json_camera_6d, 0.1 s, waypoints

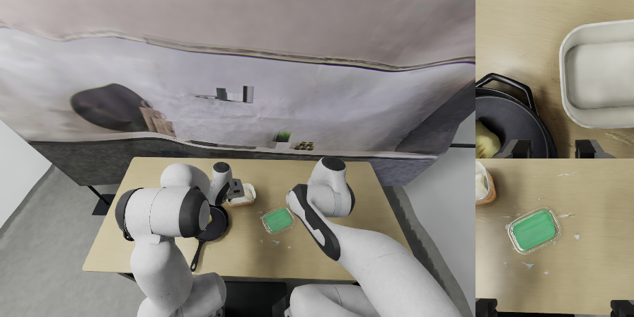R 289 193 845, 0 64 77, 100 1 -2, 78. L -66 218 1090, 1 65 76, 99 -12 9, 31. Camera 1083, -1 -64 -77
{"right": {"position": [0.289, 0.193, 0.845], "rotation": [0.018, -0.771, 0.637, 1.000, 0.011, -0.015], "gripper": 0.078}, "left": {"position": [-0.066, 0.218, 1.090], "rotation": [-0.154, -0.754, 0.639, 0.988, -0.124, 0.092], "gripper": 0.031}}

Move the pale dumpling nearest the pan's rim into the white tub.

{"right": {"position": [0.289, 0.193, 0.845], "rotation": [0.018, -0.771, 0.637, 1.000, 0.011, -0.015], "gripper": 0.078}, "left": {"position": [-0.139, 0.264, 1.056], "rotation": [-0.136, -0.762, 0.633, 0.991, -0.110, 0.080], "gripper": 0.032}}
